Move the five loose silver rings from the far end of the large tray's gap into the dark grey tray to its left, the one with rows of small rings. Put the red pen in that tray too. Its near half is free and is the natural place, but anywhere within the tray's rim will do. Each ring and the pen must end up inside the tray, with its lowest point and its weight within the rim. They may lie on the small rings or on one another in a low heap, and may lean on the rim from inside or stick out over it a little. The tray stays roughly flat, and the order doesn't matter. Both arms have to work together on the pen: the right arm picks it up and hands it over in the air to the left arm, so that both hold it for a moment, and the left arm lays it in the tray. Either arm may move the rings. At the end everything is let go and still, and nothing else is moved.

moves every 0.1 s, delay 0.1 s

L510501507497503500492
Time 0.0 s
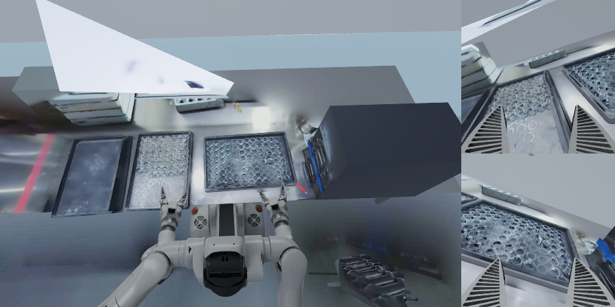C560 R550806373494541591593469520119e535762212 L419803370494538592596528494119e375738230

L520502513494506499492
L533499523492509499482
L540498528491511499487e488540548
L542492534492513500481
L540490536492513500489
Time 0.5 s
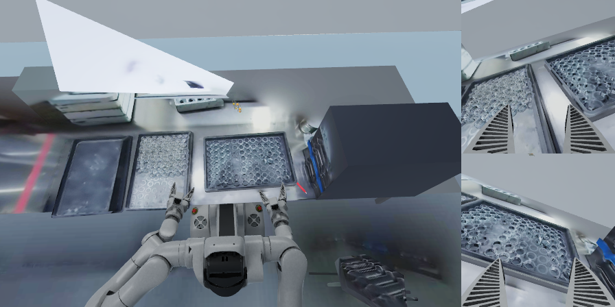C560 R550806373494541591593469520119e535762212 L433807377508553585595521478093e370747244

L538491540493512500481
L539492543493512501488e485476602
L538492547495511501481e492464602
L537492551496509501488
L541494553496508500482e519509588
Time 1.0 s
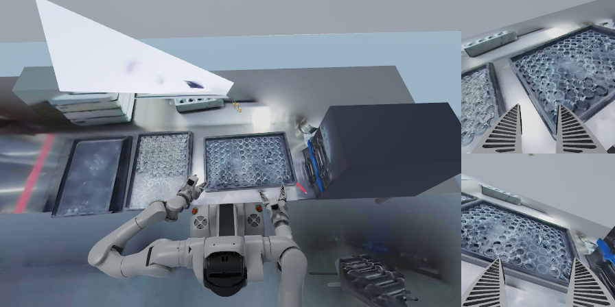C560 R550806373494541591593469520119e535762212 L457812391528568568588510454057e366750289

L549496556495509500490e530524588
L558498556496509499485e540526586
L562499555497509499491e544518579
L556498550498507498485
L551505542497506498490
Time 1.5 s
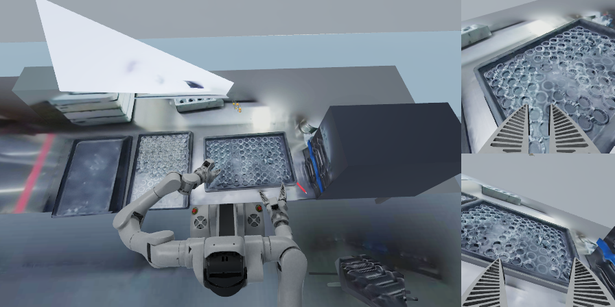C560 R550806373494541591593469520119e535762212 L479818412536574557582504443031e378757322

L546509533497505498489
L541508527497504498494e531490535
L530506519498503499500e521487526
L519498521
L511497511
